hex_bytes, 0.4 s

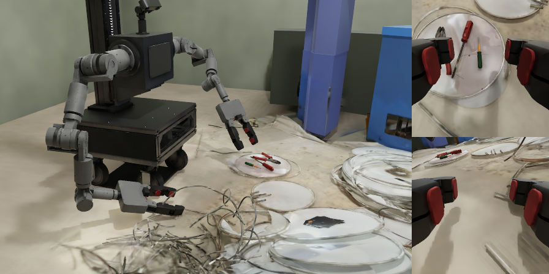R -143 912 1594, 86 32 39, 34 21 -92, 106. L 249 806 2076, 42 79 -45, -76 3 -65, 106. Camera 952, 0 34 94, 100 0 0

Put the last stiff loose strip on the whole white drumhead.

8527FA7F380F82980B002800800800800800800001
